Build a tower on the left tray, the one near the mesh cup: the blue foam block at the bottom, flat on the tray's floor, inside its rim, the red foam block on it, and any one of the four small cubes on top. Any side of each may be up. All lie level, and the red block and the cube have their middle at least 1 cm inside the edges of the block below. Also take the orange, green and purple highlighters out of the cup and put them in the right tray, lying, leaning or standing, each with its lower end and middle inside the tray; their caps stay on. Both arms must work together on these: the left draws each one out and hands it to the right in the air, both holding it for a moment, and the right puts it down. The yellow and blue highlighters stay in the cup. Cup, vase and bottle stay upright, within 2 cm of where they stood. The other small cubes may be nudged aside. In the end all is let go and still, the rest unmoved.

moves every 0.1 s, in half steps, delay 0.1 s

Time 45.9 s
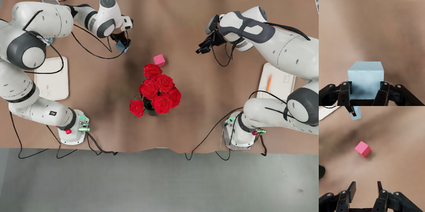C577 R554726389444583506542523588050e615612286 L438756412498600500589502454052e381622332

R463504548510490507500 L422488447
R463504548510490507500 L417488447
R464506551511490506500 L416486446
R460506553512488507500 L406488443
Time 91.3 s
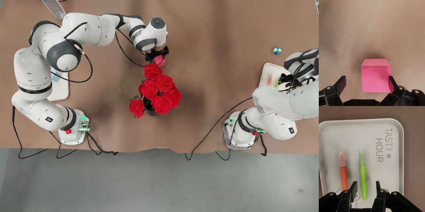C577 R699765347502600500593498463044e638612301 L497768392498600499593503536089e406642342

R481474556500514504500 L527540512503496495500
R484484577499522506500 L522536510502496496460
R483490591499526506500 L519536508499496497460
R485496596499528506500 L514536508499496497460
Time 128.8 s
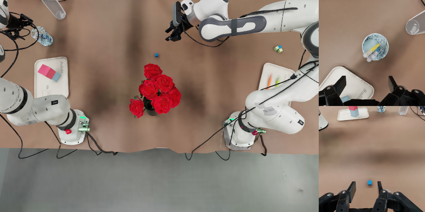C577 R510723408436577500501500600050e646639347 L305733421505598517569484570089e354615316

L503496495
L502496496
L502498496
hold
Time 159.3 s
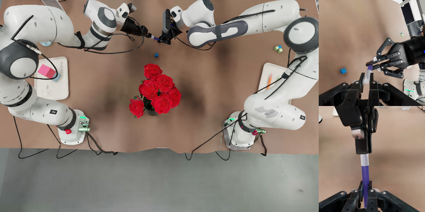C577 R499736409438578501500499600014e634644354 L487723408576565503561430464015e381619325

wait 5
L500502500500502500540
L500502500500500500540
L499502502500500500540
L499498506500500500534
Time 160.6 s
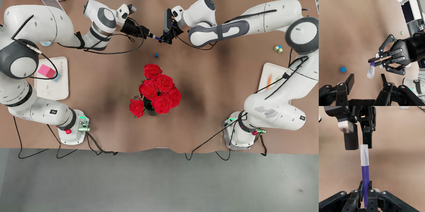C577 R504736410438578502503500600014e636643353 L486724408576565501561429465060e381619325

R570508542495506488490 L471468503501498503500
R557504560493508483490 L470474497
R537502558495508484490 L472482494499498506500
R534500568494512481490 L480496491496498512500
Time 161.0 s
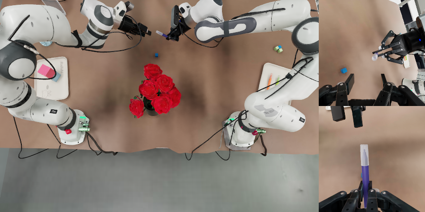C577 R514737417443582501507503600014e639642351 L484721409577564502560429464060e380618324

R537502574493518478490 L487508491496496516500
R545506581491520475490 L493516492494494520500
R535506566492516480490 L497514494496494516500
R543506559492518480490 L502520496497490519500
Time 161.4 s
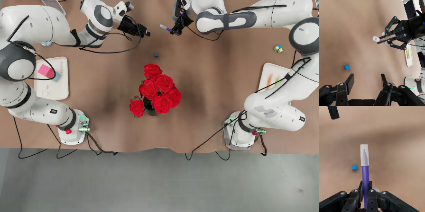C577 R521737427452588503517506598014e637640351 L483722408573569500564432466060e380618323

R554510556491520479490 L504526500498488521500
R569514557489524478490 L508534502498488524500
R553512544492518482490 L509526505499490520500
R558514536491518484490 L509526509500490518500
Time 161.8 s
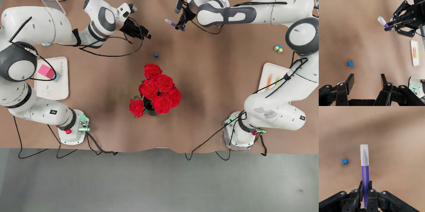C577 R531737435460592504528508596014e635639350 L483726406566575500571437469060e381618323

R566516529491520484490 L509526514499488520500
R581520527489524483490 L510528515500488521500
R566518521492518485490 L514522516500488516500
R572518514491518486490 L518520517500488516500
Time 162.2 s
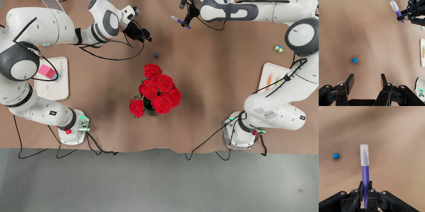C577 R541738439468595505539509592014e634638349 L483731405559581500577443472060e383619325

R580518504491520486490 L517522518500488516500
R593520500490522485490 L519524519500488518500
R579520497490518488490 L519518519501490514500
R582522487492518489490 L519518519502490513500
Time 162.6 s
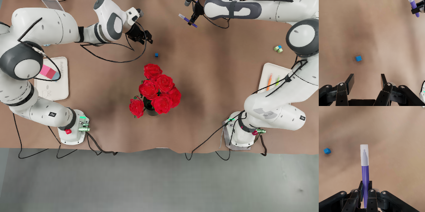C577 R552738442474596505549509587014e635635346 L484735404552585500582449475060e385620326

R586524478492518489490 L520518518502490513500
R596526472490520488490 L520520518503488515500
R582524474492516489490 L520516518502490513500
R584524470494516490490e498470465 L522516518502490513500
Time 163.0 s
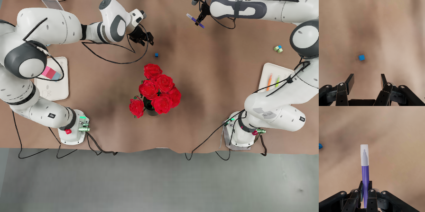C577 R564739441478597505558509581014e637632343 L485738404546589500586455477060e387622328

R584524466494518490490e496468461 L522516518502490513500
R592524463494518490490 L520518518501490514500
R576520468496514491490 L521514516502490513500
R577520466497516494490 L520514513501492512500
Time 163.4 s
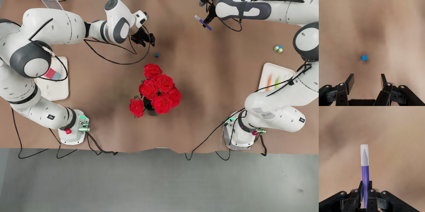C577 R576741438483598503566509575014e638628338 L486741404540592501590461480060e389623329

R579522463497516494490 L518514512500492513500
R587524460498518495490 L518516512500492513500
R572522468500514496490 L517512511501492512500
R572522466500514496490 L519512510501492512500
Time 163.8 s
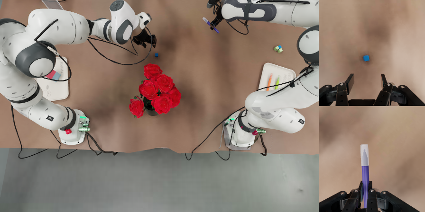C577 R588742434486599502572508569014e639625333 L487744404535594501592466483060e392625330

R573522462500516496490 L518514509500492513500
R580522457500518496490 L518516509499492515500
R566520465500514496490 L517510511501494512500
R568518462500514496490 L518512512501494512500
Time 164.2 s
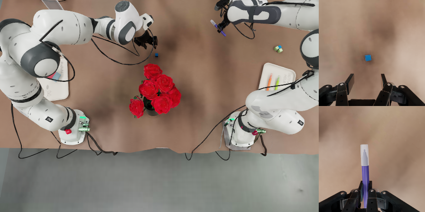C577 R600744429489599502578507562014e638622327 L488747403530596501594471485060e394626331

R569518460502514496490 L517512511502494513500
R578520456502516496490 L517514511501494514500
R565518462502512496490 L517510511502494510500
R567518459502512496490 L518510512502494510500
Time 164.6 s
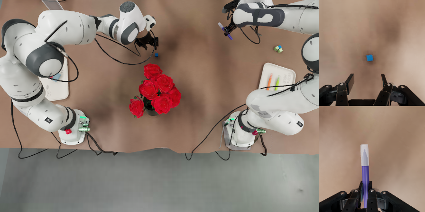C577 R611745424492600502585506553014e637619322 L489750403525597500596476487060e397628332

R568516457501512498490 L517510511502494513500
R576518452501512498490 L517512511502494513500
R562516461501508498490 L517508511503494511500
R565516460502508496490 L518508512503494511500
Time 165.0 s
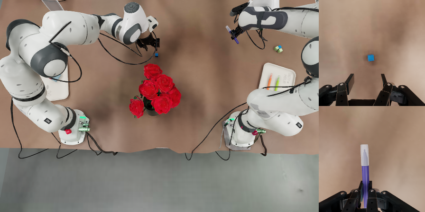C577 R621746418493600501590505544013e635616317 L489752403520598500597480488060e399630332

R565516455502508496490 L516510513503494511500
R572516450501510498490 L516510513502494513500
R561514458503506499490 L516508513502494510500
R562514456503506499490 L516508513504494509500
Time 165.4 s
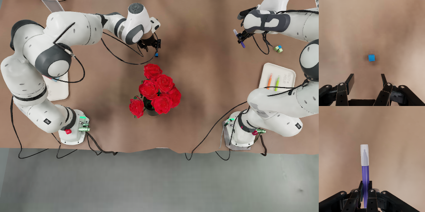C577 R632747412495600501593505536013e632615313 L490754402516599499598484490060e401631333

R564516453504508497490 L516508513504494509500
R571518447502510496490 L514508512503494511500
R558516456502506496490 L515506510504494509500
R559516454501506498490 L516506513504496509500
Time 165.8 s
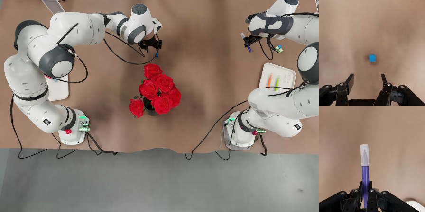C577 R642748405497600500596503528013e630614309 L490755402513599499599487492060e403633334

R559516452503508499490 L516506513504496509500
R568516445503510499490 L514508512504494509500
R556516455503506499490 L514504512504494509500
R556516451501506498490 L514504512504496509500
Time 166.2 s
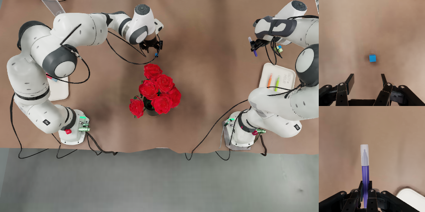C577 R652749398497600500598502519013e627613306 L491757402510600498599490493060e405634334

R557516449501508498490 L514504512504496509500
R565518442501510498490 L516506513504496509500
R552516453503506499490 L513504514505496507500
R554518450503506499490 L513504514505496507500
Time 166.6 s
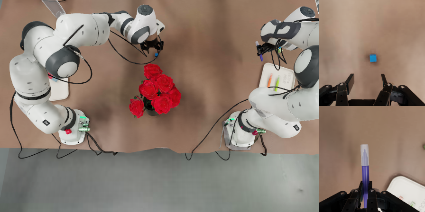C577 R661750390499600500600501510013e626612303 L491758402507600498600493493060e406636334

R555518448503508499490 L513504514505496507500
R563518441501510498490 L513502514505496507500
R551518450 L514500512506496506500
R552518449502506501490e515498490 L514500512506496506500
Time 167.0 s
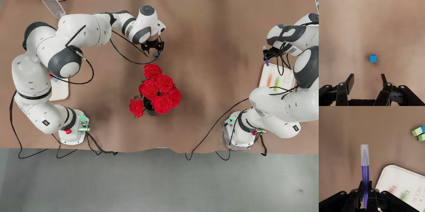C577 R670751382500600500600500501013e625612301 L492759402505600497600495494060e407637335

R553518447502506501490 L512500511506496506500
R560520439502508501490 L511500513506496506500
R544520451500504500490 L511500513506496506500
R543520448501504498490 L511500513506498506500
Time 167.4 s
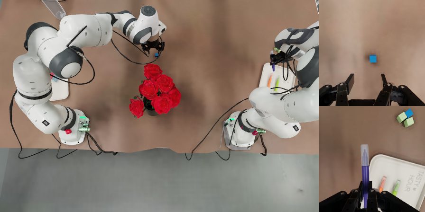C577 R679752374499600500600501491013e626612299 L492760402504600497600496495060e408637335

R551520443499504497490 L511500513505498507500
R561520433499508497490 L511500513505496507500
R552520441 L511500513506496506500
R554520441498504499490 L511500513506496506500
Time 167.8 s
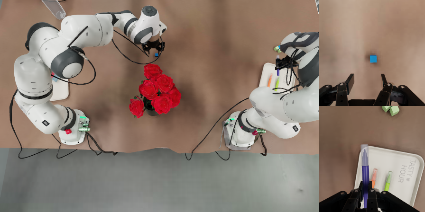C577 R687753366499600501598501482013e627612298 L492760402503600497600497495060e409638335

R556522437498504499490 L511502513506498506500
R563522429496506498490 L511502513506498506500
R553522440 L511500513506498506500
R553524440496502498490 L511498513506496506500
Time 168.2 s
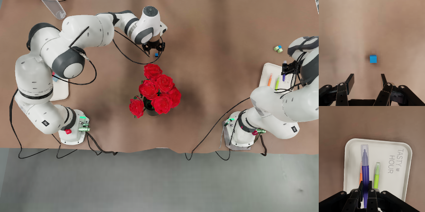C577 R696754357499600501597501474013e628611297 L492761402502600497600498495060e409639335

R554528438498504499490 L511496513507496504500
R560532430498506499490 L511496513507498504500
R545532445 L510496512507498504500
R540552451497500501490 L509498509505498503500
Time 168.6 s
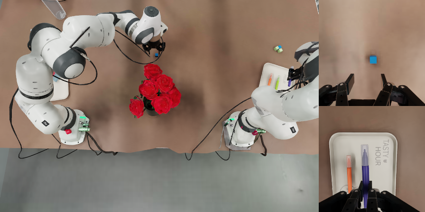C577 R703754348500600501594500466013e630611297 L493761403501600499600499496060e410639335

R536572458497498501490 L506500506
R531578464497498501490 L503500504
R523586474
R513586484496494503490
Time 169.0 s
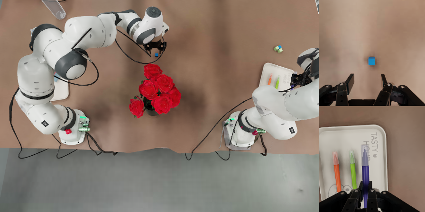C577 R708760343501600501593499462013e636612298 L494761403500600500600500497060e411640335

R507584495496492503490
R503576499498492504490
R502560501499494502490
R503554504499494502490
